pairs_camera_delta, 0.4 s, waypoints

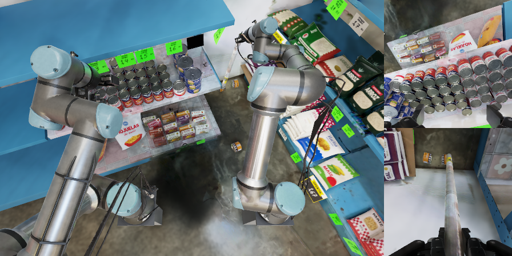R 276 -501 1296, -22 -16 96, -93 34 -16, 28. L -324 -158 824, 0 -2 100, -100 3 0, 88. Camera 1589, -2 -45 -89

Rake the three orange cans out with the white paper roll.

R: position x=-8 y=-41 z=-5 rotation rx=+5.6 ry=-0.1 rz=+0.3 grip=-28
